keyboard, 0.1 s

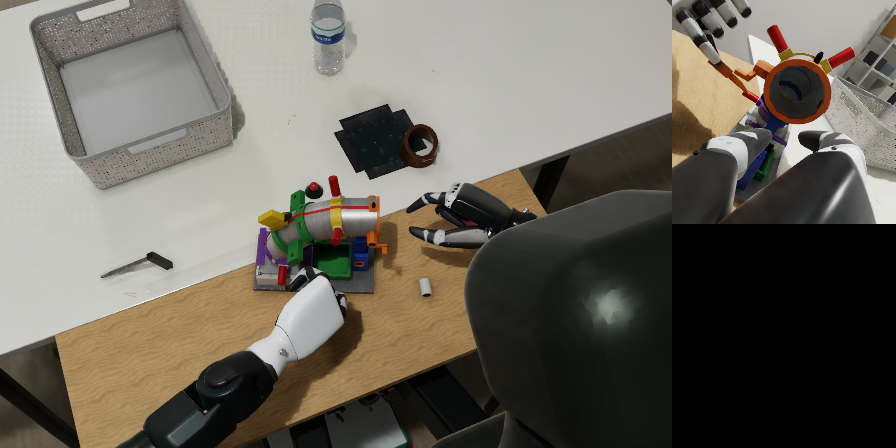R 112 952 525, -99 12 -9, -14 -49 86, 20, tips -21 55 216, -14 92 210, -21 60 145, -42 70 137, -64 81 133. L -27 989 415, 12 77 62, 85 -40 33, 13, tips 25 101 183, 18 136 181, 26 99 132, 45 106 120, 66 117 112. Camera 1107, 0 88 48, 100 0 0

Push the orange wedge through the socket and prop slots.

R> a4 f5 w2 k4 e1 j2 z9 L> d5 f5 s1 i2 e2 j3 x13
